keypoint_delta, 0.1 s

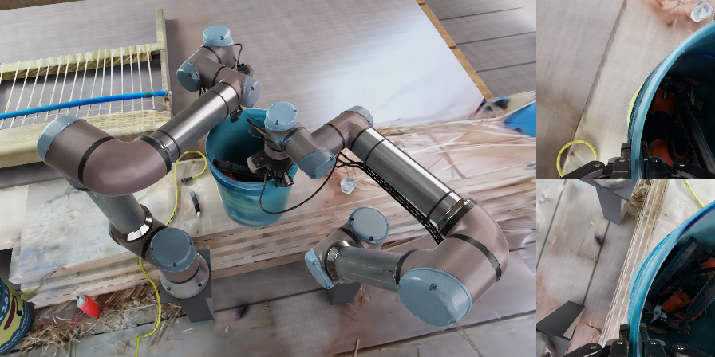R 27 1013 661, -1 100 7, -49 -6 87, 12. L -116 1011 911, 6 100 -6, 49 -8 -87, 12. Camera 1363, 0 83 55, 100 0 0

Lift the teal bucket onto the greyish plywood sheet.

R501497525494499512505501490 L492497519495501512505499490
